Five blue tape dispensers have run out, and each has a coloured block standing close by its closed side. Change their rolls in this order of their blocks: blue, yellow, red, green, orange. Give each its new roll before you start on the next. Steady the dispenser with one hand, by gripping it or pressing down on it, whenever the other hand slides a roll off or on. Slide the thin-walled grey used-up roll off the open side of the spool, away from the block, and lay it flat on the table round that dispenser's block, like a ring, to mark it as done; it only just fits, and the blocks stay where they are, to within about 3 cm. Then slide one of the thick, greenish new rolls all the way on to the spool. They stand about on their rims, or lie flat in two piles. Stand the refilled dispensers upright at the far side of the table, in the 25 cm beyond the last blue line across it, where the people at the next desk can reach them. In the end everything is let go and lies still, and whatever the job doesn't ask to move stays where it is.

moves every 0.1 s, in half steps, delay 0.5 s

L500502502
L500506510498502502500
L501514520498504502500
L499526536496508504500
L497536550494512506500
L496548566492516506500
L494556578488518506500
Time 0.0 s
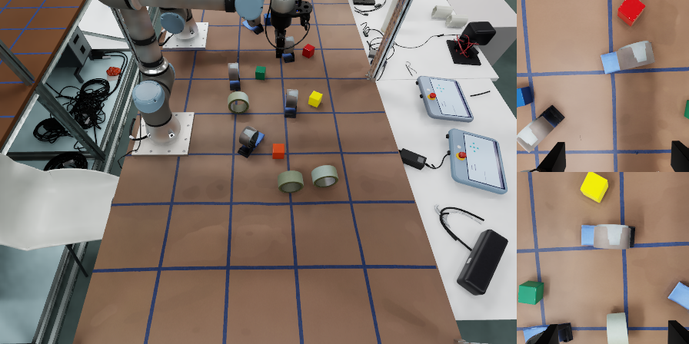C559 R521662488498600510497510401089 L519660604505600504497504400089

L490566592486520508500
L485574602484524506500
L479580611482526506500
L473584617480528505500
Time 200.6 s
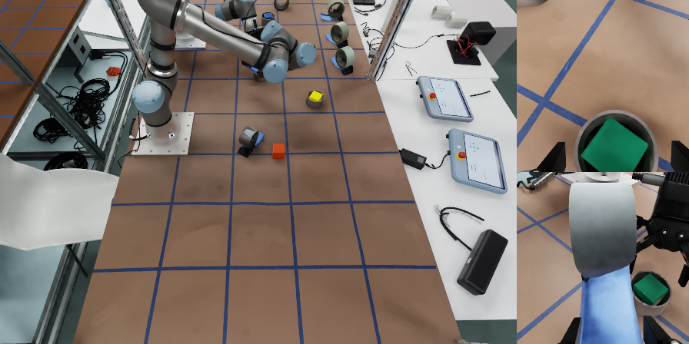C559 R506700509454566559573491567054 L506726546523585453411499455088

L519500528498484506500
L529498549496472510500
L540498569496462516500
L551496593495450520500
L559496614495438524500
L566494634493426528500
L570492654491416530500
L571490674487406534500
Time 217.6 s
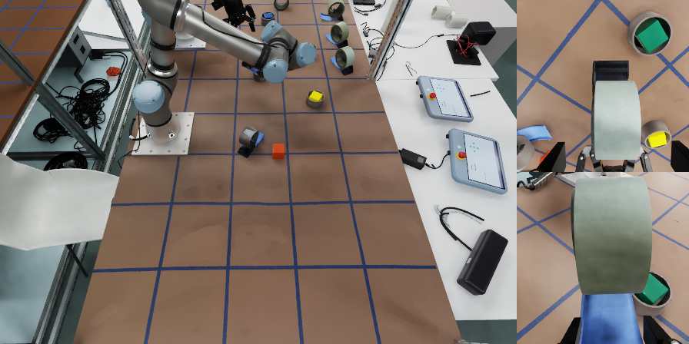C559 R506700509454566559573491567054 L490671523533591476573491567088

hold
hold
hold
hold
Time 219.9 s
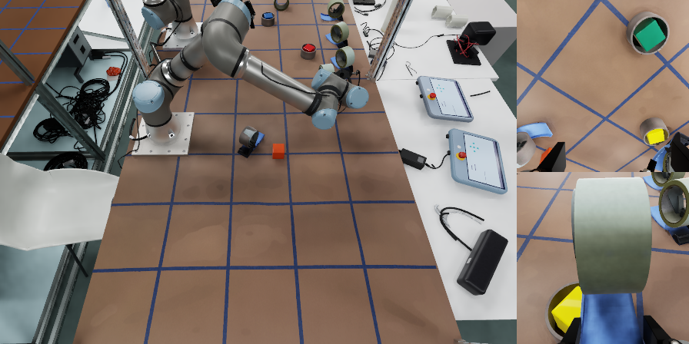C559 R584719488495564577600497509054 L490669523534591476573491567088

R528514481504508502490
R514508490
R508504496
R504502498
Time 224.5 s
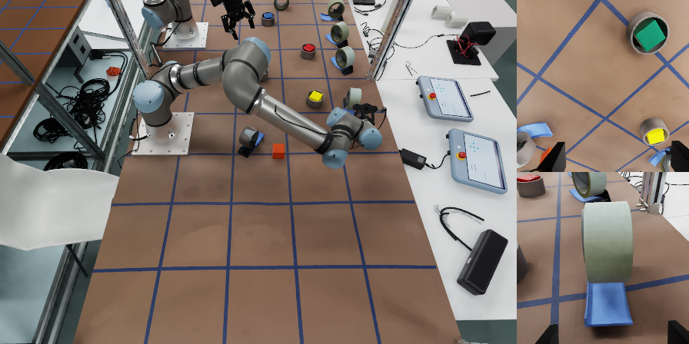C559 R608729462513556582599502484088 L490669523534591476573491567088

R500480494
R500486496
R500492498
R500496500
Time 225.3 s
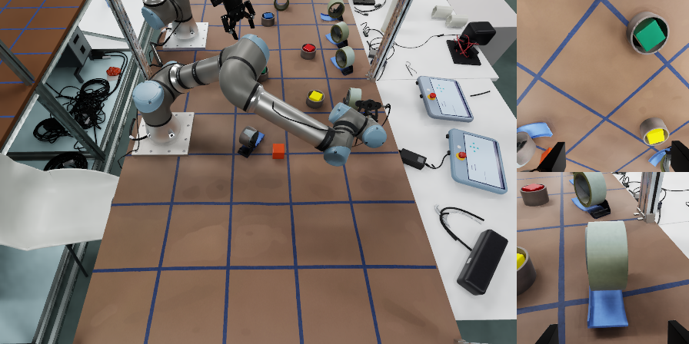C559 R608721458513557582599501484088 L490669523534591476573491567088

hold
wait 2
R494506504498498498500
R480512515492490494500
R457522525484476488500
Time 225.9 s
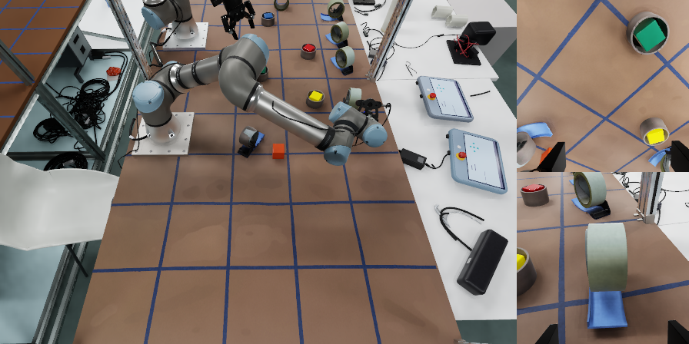C559 R608720458513557581599501484088 L490669523534591476573491567088

R429532538473458481500
R401542549465440475500
R373550555457424469500
R351554556453410465500
R333554551453398465500
R321552541453390467500
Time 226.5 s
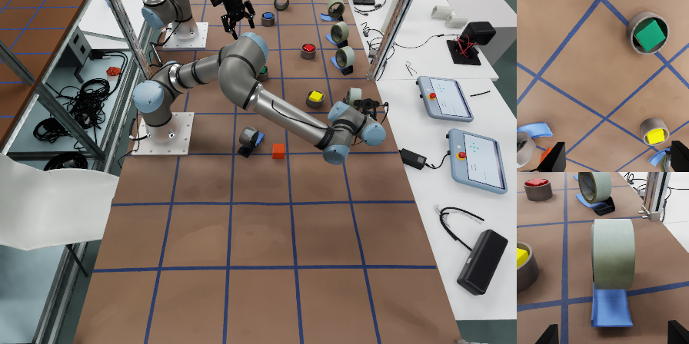C559 R606722460511559580599499488088 L490669523534591476573491567088

R319544529457384469500
R322536517461384473500
R334528504467390479500
R354518498472400485500
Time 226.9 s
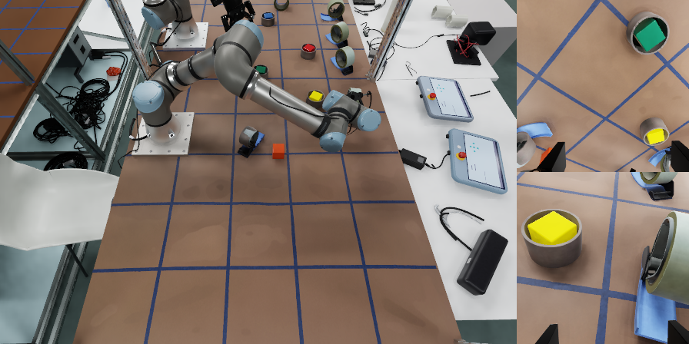C559 R589729467494573568596486523088 L490669523534591476573491567088

R378512493478416489500
R410506492484436492500
R442502494490458496500
R468500495494476498500
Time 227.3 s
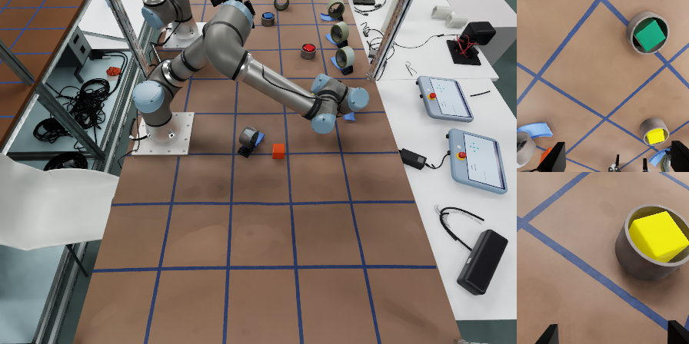C559 R568735471477585547573483567088 L490669523534591476573491567088

R484498496498488498500
R494498498
R498496498
hold
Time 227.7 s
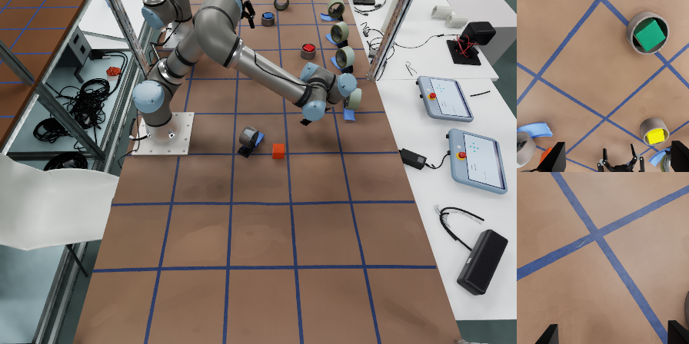C559 R555737470468590531549487586088 L490669523534591476573491567088

hold
hold
R494500498498496500500
R478502495496484500500
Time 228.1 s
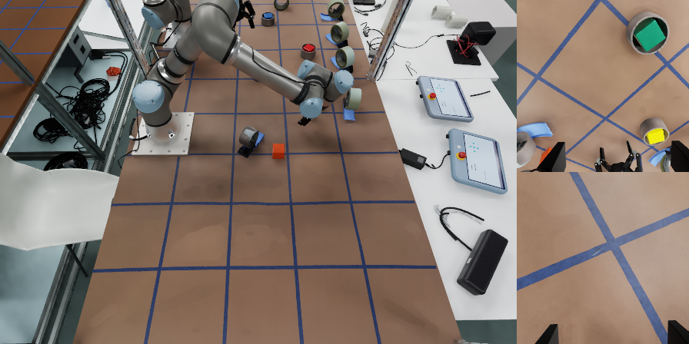C559 R552737470467590527542488590088 L490669523534591476573491567088

R454502491492468500500
R426502486488446500500
R399500479484426500500
R377496469482406502500
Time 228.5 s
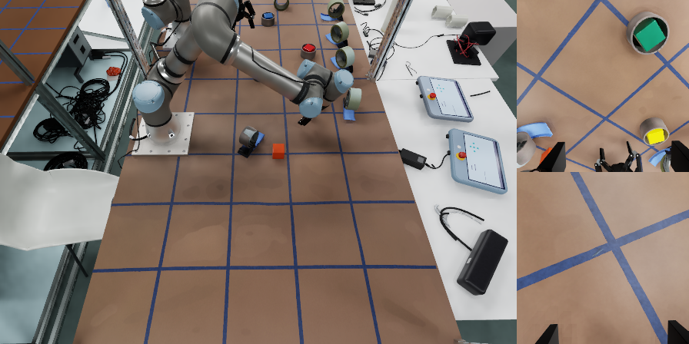C559 R552736470467590527541488590088 L490669523534591476573491567088

R361488460480392507500
R353480452478380513500
R348472444478374519500
R352464440479374523500
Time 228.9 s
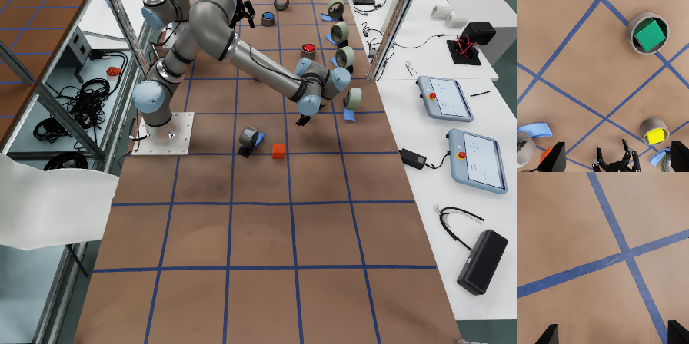C559 R547736469464591520530491595088 L490669523534591476573491567088

R362458438479378529500
R376456439479388531500
R394456445481400531500
R415462454483418528500
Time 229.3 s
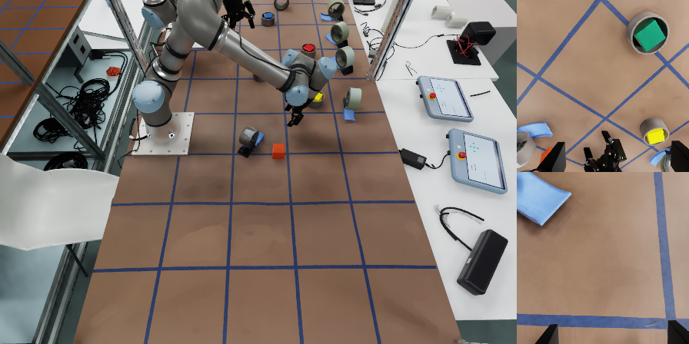C559 R531735464459591496488499599088 L490669523534591476573491567088

R439470466487440522500
R461480479492462514500
R480488489494478508500
R490494494498490504500
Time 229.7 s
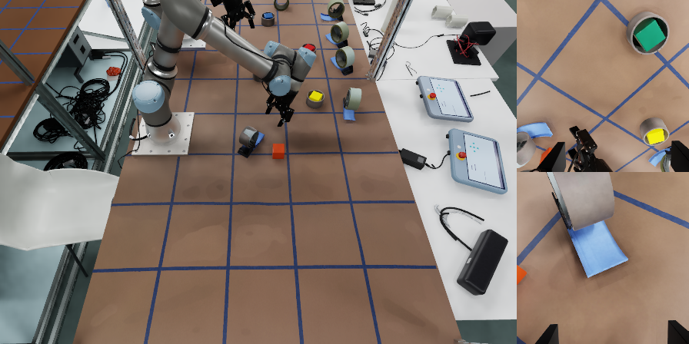C559 R514731457459585467441503581088 L490669523534591476573491567088

R496498498
hold
hold
hold
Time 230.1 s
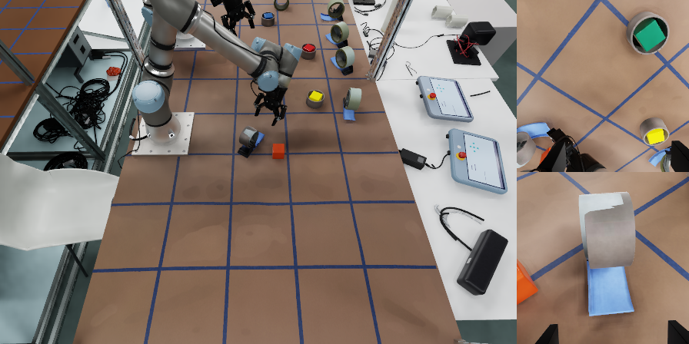C559 R506726452463579450420500560088 L490669523534591476573491567088

R496510494
R492518488
R488526482
R483532478
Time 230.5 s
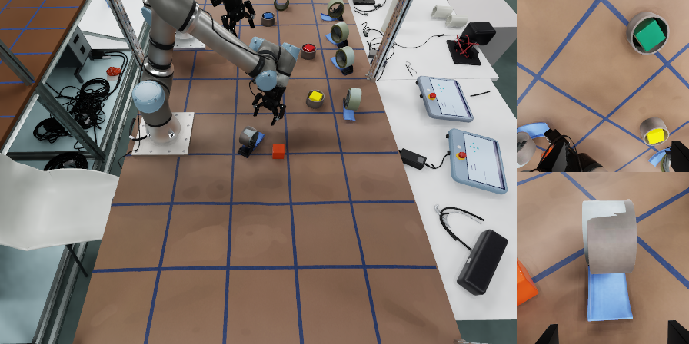C559 R505726452463578449419500558088 L490669523534591476573491567088

R481536476
R481538474
R481538474
R481538474500498500500
R483536476
R483534478
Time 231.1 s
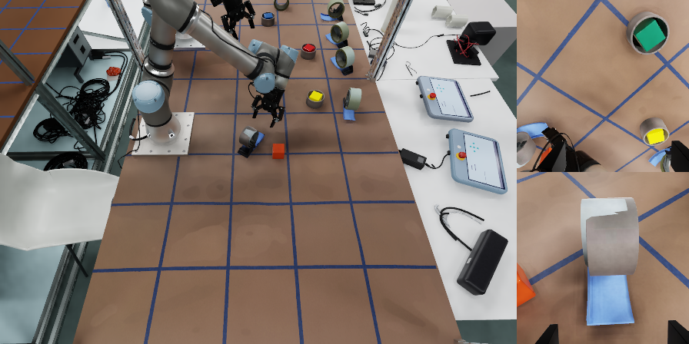C559 R504728451464578449419500558088 L490669523534591476573491567088

R485532478
R485532480
R488528482
R490526484
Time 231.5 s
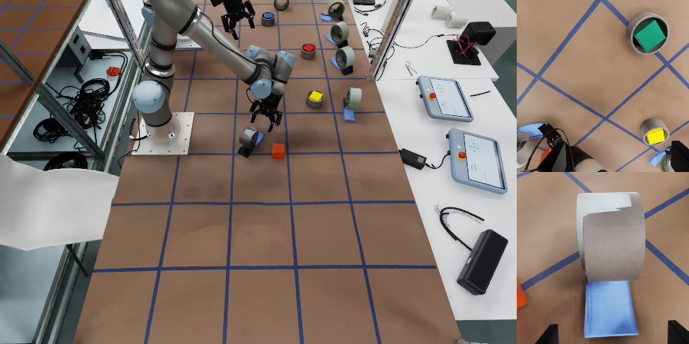C559 R502733448464578449419500558088 L490669523534591476573491567088

R492520488
R494516490
R496512492500502500460
R496508494500502500460
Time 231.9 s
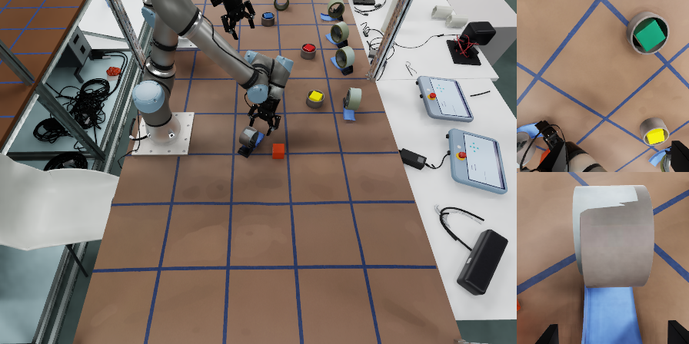C559 R500736445464578449418500557088 L490669523534591476573491567088

R498506496500502500460
R498506496
R498504496500500502460
R498504496500500502460
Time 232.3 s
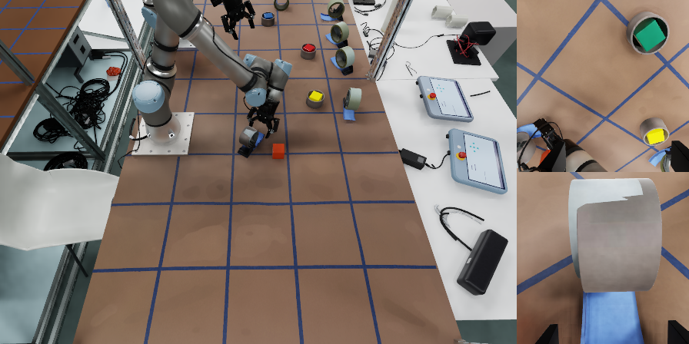C559 R499739444464578449418500557088 L490669523534591476573491567088

R498504498500500502460
R498502500500500500460
R500492500500500500460
R500480502
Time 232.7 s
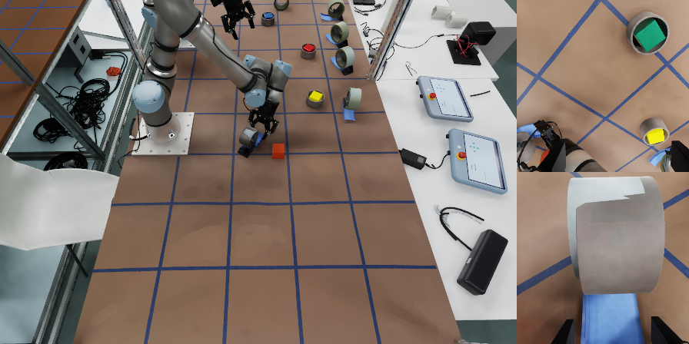C559 R499739443464578449418500558060 L490669523534591476573491567088

R500470502
R502460502
R504456502
R504454502
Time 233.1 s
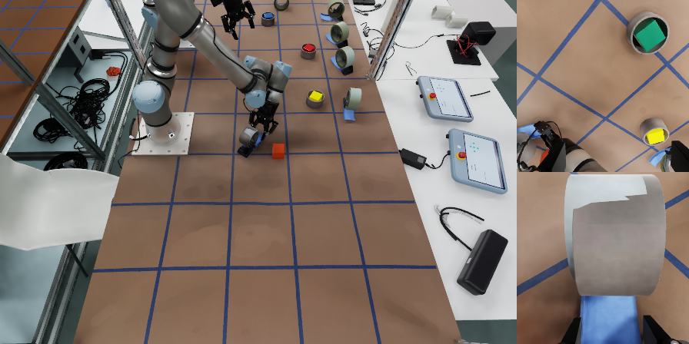C559 R499740443464578449418500558054 L490669523534591476573491567088

R498456508
R494456514
R491458522
R489458526
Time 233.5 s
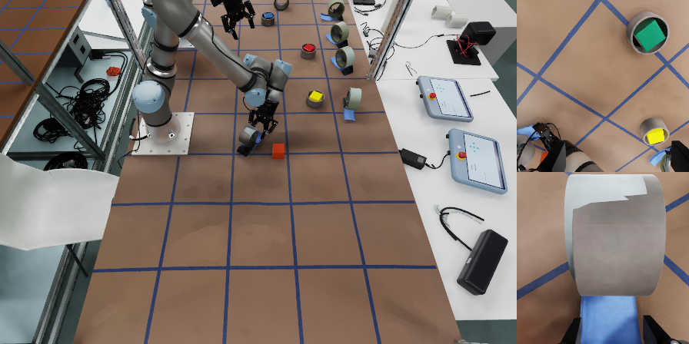C559 R498737443463578449418499558054 L490669523534591476573491567088

R489460528
R487460530
R487460530
R487460530
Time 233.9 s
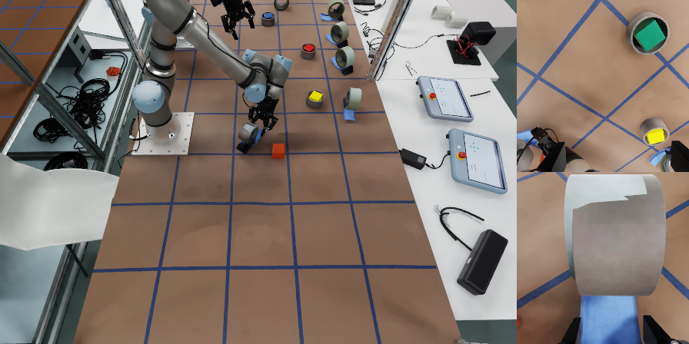C559 R498733443463578449418499558054 L490669523534591476573491567088

R491468524
R494478518
R498486512
R500490508
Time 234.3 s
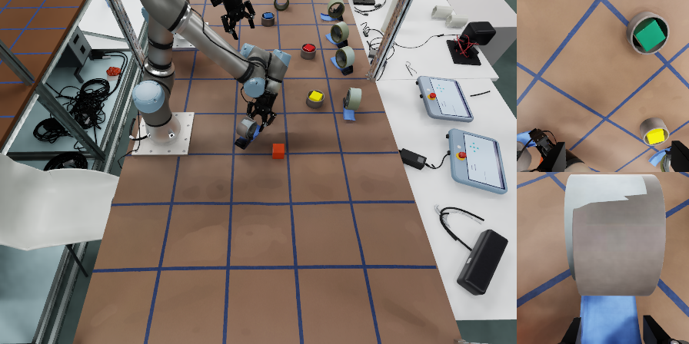C559 R496728447463578449418499558054 L490669523534591476573491567088

R500494504
R502494504
R502496502
R502496502
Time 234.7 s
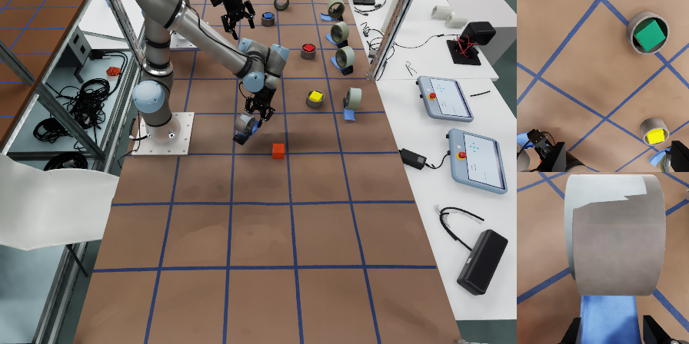C559 R495725449463578449418499558054 L490669523534591476573491567088

hold
hold
hold
hold
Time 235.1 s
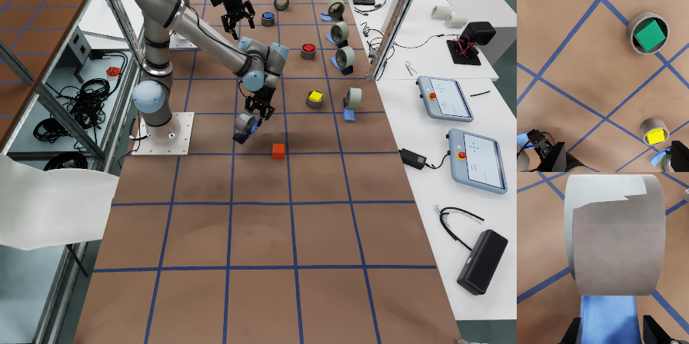C559 R495724450464578449418500558054 L490669523534591476573491567088

hold
R494504500502504500490
R482508502504514498490
R462516509508530496490
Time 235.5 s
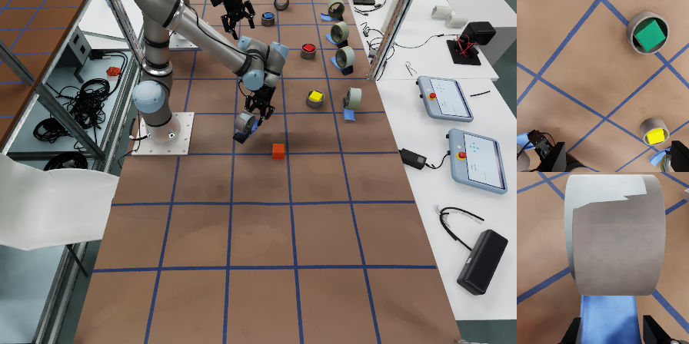C559 R495724450464578449418500558054 L490669523534591476573491567088

R438524518514552494490
R419530530518574494490
R401532545522596493490
R394528563524614495490
R390522581524632497490
R399510599522644503490
R411498612522654509490
